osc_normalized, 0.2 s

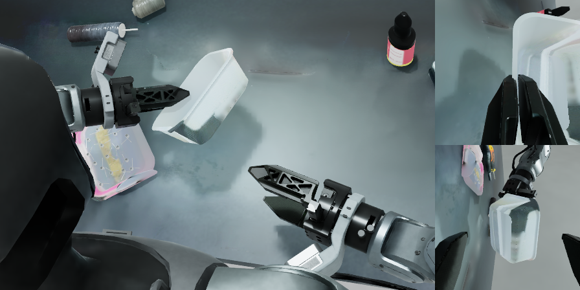R 159 -83 115, 34 94 -6, 10 3 99, 81. L 289 52 82, 36 -83 -42, -22 -51 83, 2. Camera -17 -195 715, 34 27 -90, 14 -96 -23

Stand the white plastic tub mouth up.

[0.005, 0.004, -0.014, -0.026, -0.019, 0.012, -1.00, -0.005, -0.001, -0.052, 0.196, -0.086, 0.032, 1.00]
